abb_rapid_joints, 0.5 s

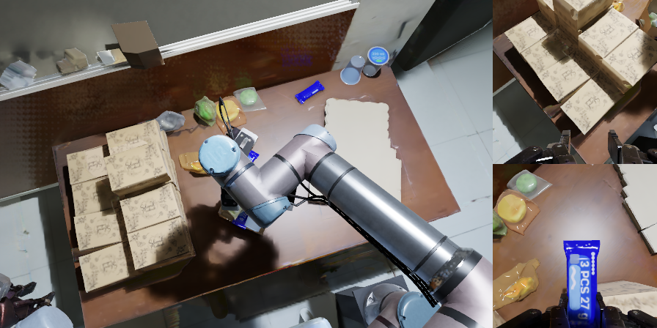R joints 115 -80 97 -109 -101 -105, 470 8 219, 12 -14 -98, -76 -65 0, 31. L joints 113 -111 114 -100 -106 245, 314 509 304, 22 -20 -96, -67 -74 0, 45. Camera 215 66 1146, 28 -9 -95, -30 -96 0
T_ROB_R: MoveAbsJ [115.0,-80.4,96.8,-109.4,-100.9,-105.0], vmax, fine, tool0;
T_ROB_R: g_MoveTo 30.8;
T_ROB_L: MoveAbsJ [113.1,-111.3,113.7,-99.7,-106.0,245.2], vmax, fine, tool0;
T_ROB_L: g_MoveTo 44.7;

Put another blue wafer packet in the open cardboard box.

T_ROB_R: MoveAbsJ [127.1,-88.1,106.7,-113.0,-105.9,-105.5], vmax, fine, tool0;
T_ROB_R: g_MoveTo 30.9;
T_ROB_L: g_MoveTo 45.1;
